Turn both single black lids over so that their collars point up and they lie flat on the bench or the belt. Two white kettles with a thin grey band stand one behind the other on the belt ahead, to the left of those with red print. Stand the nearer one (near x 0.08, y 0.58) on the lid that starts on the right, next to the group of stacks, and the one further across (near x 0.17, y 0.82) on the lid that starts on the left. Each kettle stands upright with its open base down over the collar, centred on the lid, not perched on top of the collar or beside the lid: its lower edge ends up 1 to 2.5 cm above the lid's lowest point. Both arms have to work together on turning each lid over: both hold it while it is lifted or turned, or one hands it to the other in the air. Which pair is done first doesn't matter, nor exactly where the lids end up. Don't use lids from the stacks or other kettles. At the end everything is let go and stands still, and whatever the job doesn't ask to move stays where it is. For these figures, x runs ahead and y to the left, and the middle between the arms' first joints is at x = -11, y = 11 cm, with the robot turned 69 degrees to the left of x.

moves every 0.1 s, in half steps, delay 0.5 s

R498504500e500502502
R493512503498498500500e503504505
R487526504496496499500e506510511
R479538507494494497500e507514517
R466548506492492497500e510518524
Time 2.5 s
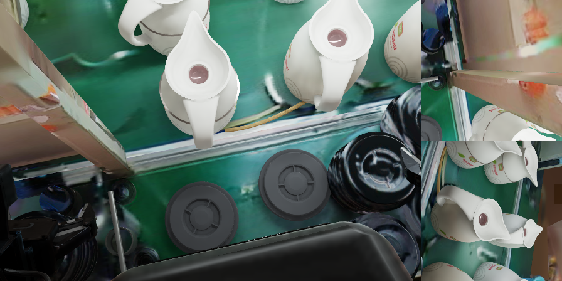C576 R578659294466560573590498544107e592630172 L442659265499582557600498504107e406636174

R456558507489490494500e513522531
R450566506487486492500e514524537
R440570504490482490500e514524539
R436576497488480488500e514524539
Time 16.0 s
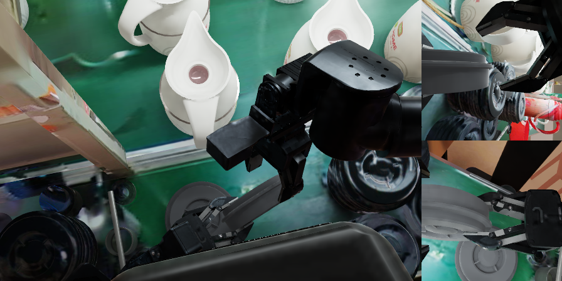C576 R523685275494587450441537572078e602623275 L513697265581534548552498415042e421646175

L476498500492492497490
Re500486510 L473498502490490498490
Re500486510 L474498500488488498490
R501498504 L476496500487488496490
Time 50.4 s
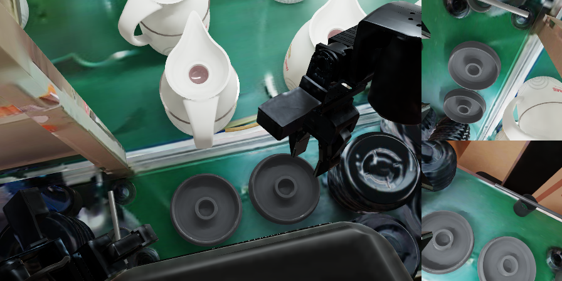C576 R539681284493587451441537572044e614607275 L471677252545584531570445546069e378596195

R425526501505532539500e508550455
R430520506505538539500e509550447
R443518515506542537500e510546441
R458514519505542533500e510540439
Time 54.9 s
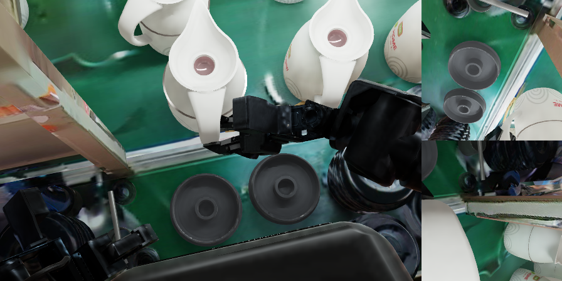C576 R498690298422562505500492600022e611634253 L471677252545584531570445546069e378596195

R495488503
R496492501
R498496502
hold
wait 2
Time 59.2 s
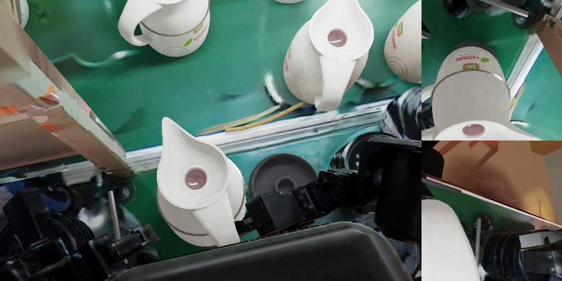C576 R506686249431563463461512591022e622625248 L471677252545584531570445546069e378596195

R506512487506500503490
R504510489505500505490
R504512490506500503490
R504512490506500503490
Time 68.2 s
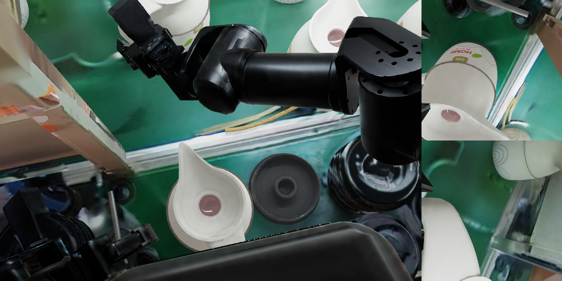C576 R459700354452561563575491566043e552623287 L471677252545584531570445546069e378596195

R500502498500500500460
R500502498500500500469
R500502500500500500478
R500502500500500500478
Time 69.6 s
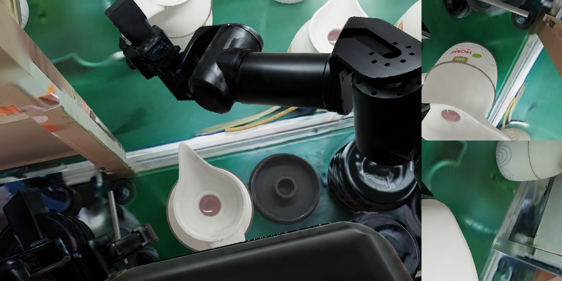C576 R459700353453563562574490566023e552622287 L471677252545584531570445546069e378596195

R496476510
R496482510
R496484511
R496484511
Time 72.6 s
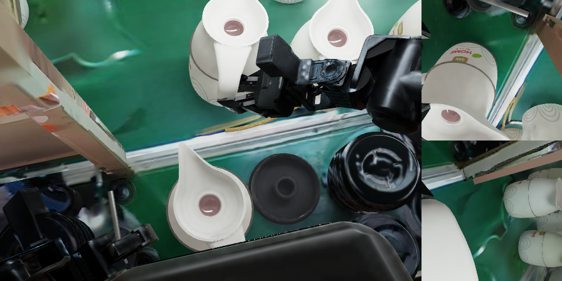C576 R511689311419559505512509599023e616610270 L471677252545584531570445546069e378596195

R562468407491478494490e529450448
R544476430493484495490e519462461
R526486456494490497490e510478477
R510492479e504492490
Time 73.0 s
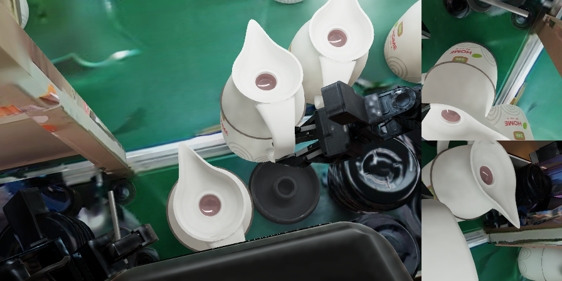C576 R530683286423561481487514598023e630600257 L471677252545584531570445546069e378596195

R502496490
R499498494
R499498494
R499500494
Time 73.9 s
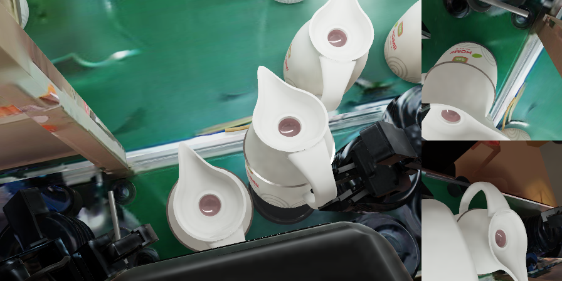C576 R542677268431563466472520594023e636590247 L471677252545584531570445546069e378596195

R500516486501504504490
R504526489
R505530493
R504524490
R505518485
R510512479
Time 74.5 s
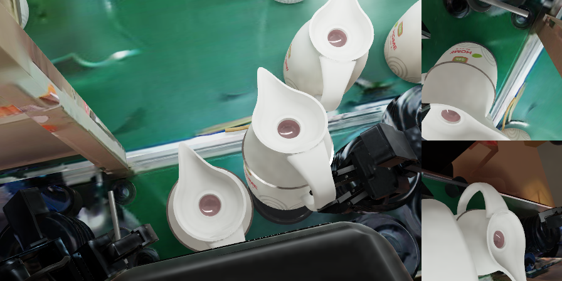C576 R542677267429562466472520594023e636590247 L471677252545584531570445546069e378596195

R512508476
R510510475504502501490
R508514477506500501490
R510518477506500501490
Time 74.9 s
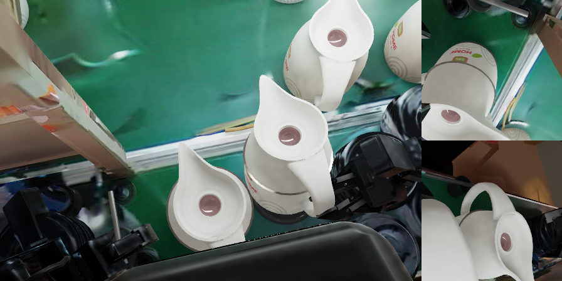C576 R542682265429562467473519594023e635592247 L471677252545584531570445546069e378596195

R510520479508500503490
R510522479510500504490
R509522481510502504490
R506514487
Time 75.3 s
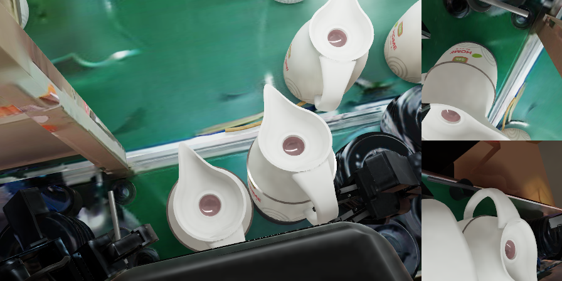C576 R544684261428562468473517595023e636591245 L471677252545584531570445546069e378596195

R508514487504500501490
R506516489508500501490
R506516487506500501490
R504514487506500503490
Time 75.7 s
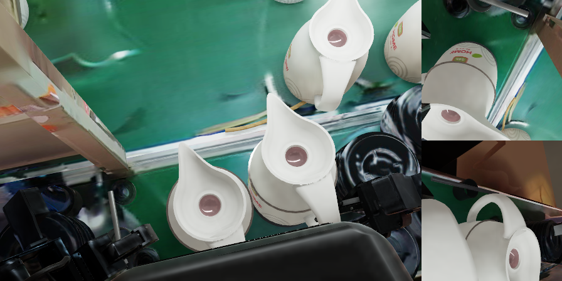C576 R545688257426562473473509596023e636591244 L471677252545584531570445546069e378596195

R504514489506500503490
R504514489506500501490
R504512490
R501510492504500503490
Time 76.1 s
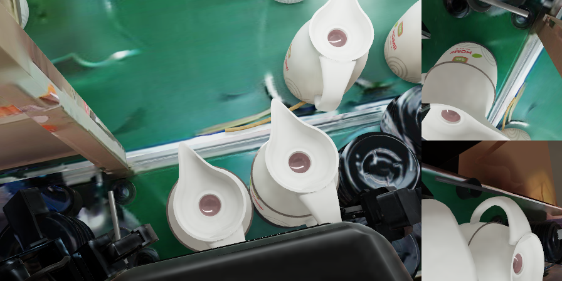C576 R547690255426562476472505596023e636592243 L471677252545584531570445546069e378596195

R503510494
R503510492504500501490
R503510494506500501490
R501508494
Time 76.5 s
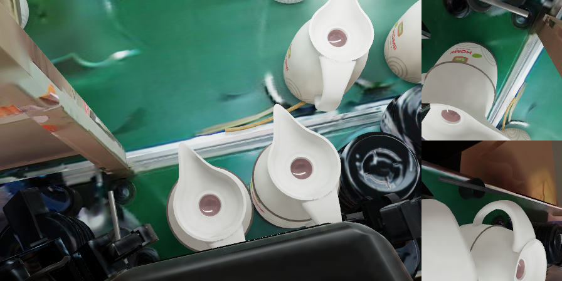C576 R547692253425562478472500596023e636592243 L471677252545584531570445546069e378596195

R501508494504500503490
R501508494
R501510494504500501490
R501510494
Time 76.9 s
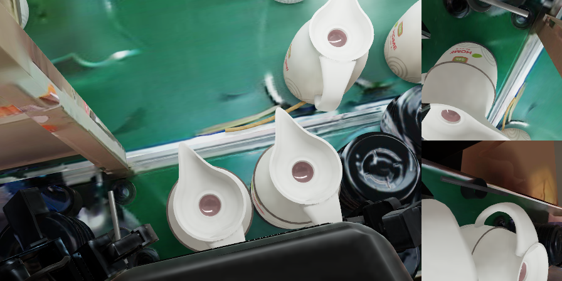C576 R548694252424562480472497596023e636593244 L471677252545584531570445546069e378596195

R501508494504500503490
R501508494
R503510494504500501490
R501508494
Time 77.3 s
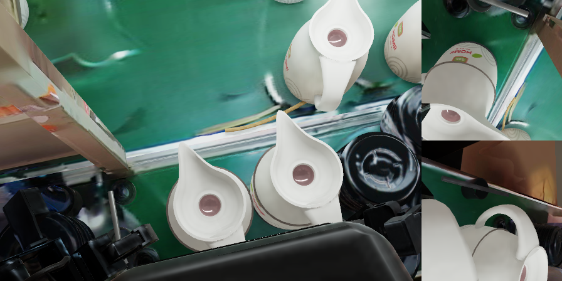C576 R548695252423561482472494596023e636594244 L471677252545584531570445546069e378596195

R501504496502502500522
R500502498502502500522
R502502498500500500518
R507506497498500498505
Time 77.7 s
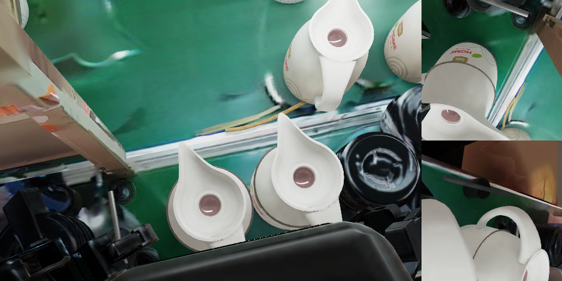C576 R548697251423561483472491596023e636595244 L471677252545584531570445546069e378596195

R506508499
R504506499
R502504498
hold
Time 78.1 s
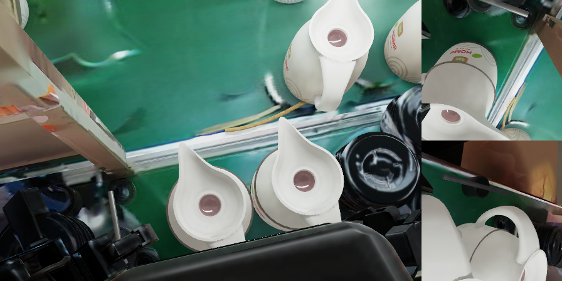C576 R548697251421560485473489596041e636595244 L471677252545584531570445546069e378596195

hold
hold
hold
R528480505e506476487
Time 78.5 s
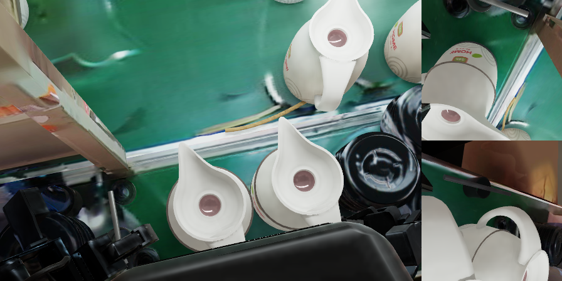C576 R548697250422561484473490596043e636595244 L471677252545584531570445546069e378596195

R587432515e519422459
R630392522e520382432
R614406521e511398437
R554454515505502497500e503452468
R513488508
R499496504
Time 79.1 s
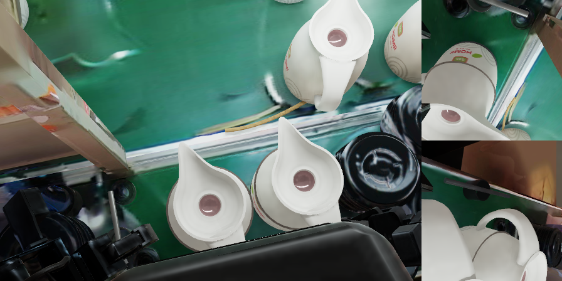C576 R555691250421559482472491596043e637589241 L471677252545584531570445546069e378596195

R497496504
R499496504
R499498504
hold
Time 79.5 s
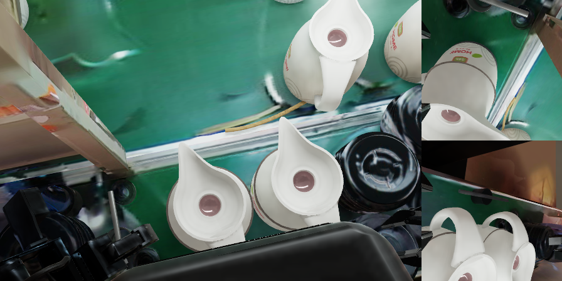C576 R569680252422561484473491596043e639576233 L471677252545584531570445546069e378596195

hold
hold
hold
hold
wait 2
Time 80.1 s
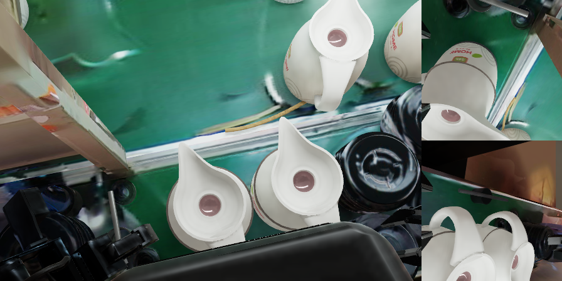C576 R569679253422561484473490596043e639576233 L471677252545584531570445546069e378596195

hold
hold
hold
hold
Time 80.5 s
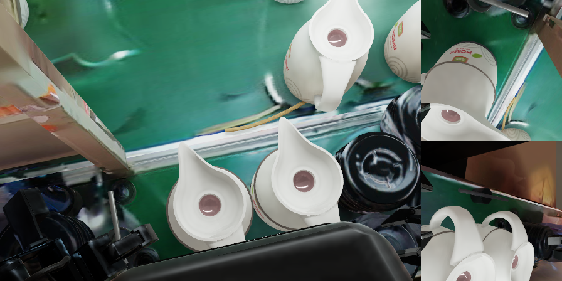C576 R569679253422561484473490596043e639576233 L471677252545584531570445546069e378596195

hold
hold
hold
hold
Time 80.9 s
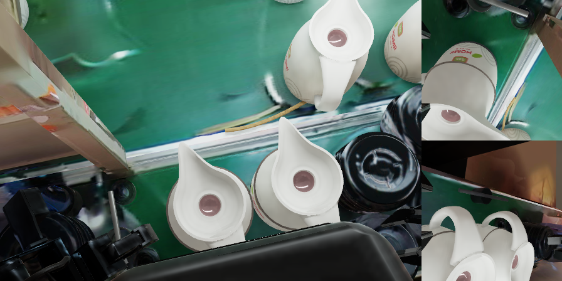C576 R569679253422561484473490596043e639576233 L471677252545584531570445546069e378596195

done
